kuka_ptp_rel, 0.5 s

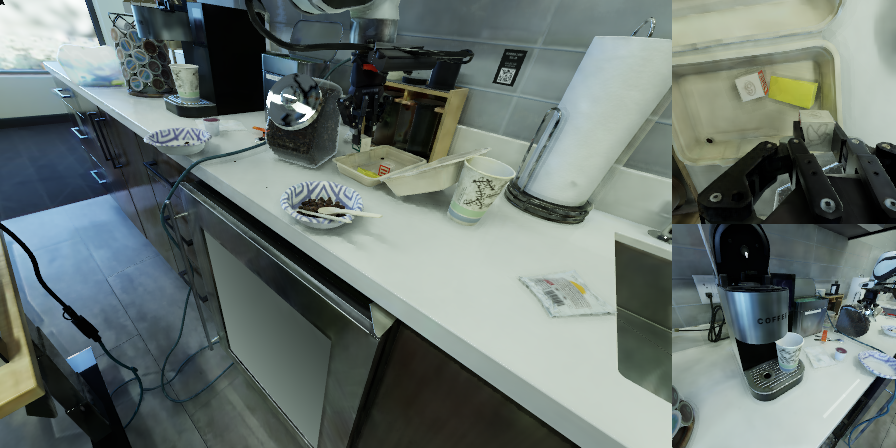R joints -27 48 6 -62 -5 113 -99, 720 -307 98, 6 -2 -100, -97 22 -6, 30. Camera 207 -673 282, 64 52 -56, 67 -73 10

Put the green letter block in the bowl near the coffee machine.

PTP_REL {A1 -0.97, A2 -12.46, A3 -1.46, A4 -19.40, A5 1.48, A6 6.93, A7 8.85}
GRIP(0.4)
